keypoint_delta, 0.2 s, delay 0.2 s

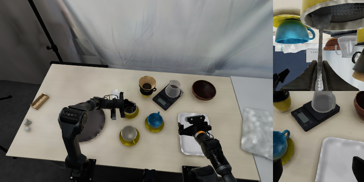R 293 828 349, -11 67 73, 99 0 15, 99. L -10 896 490, 89 45 11, -10 -4 99, 7. Camera 1023, 1 83 56, 100 -2 0

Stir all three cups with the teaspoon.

R500500500496500500504500501 L506500539500501495499500510
